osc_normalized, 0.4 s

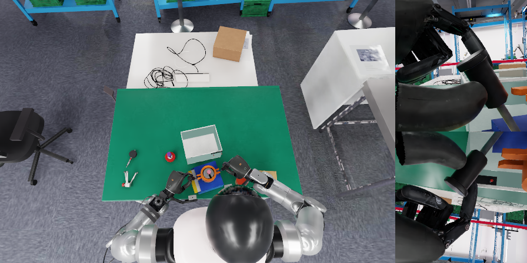R 340 -92 157, 32 49 -81, 65 51 57, 18, tips 35 138 96, 45 136 144, 30 99 79, 7 105 80, -18 110 73. L 286 99 157, 45 -54 -71, -78 14 -61, 17, tips 73 -131 85, 90 -128 135, 48 -91 76, 27 -99 79, 11 -103 74. Camera 51 53 1287, 42 0 -91, -4 -100 -2

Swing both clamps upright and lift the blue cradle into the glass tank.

[-0.031, 0.118, 0.048, -0.359, -0.096, 0.009, 0.99, 0.000, 0.000, 0.000, 0.000, 0.000, 0.000, 0.000, 0.000, 0.000, 0.000, 0.000, 0.000, 0.000, 0.000, 0.000, 0.031, -0.113, 0.045, 0.375, 0.104, -0.005, 1.00, -0.003, -0.001, -0.006, 0.000, 0.000, 0.000, 0.000, 0.000, 0.000, 0.000, 0.000, 0.000, 0.000, 0.000, 0.000]
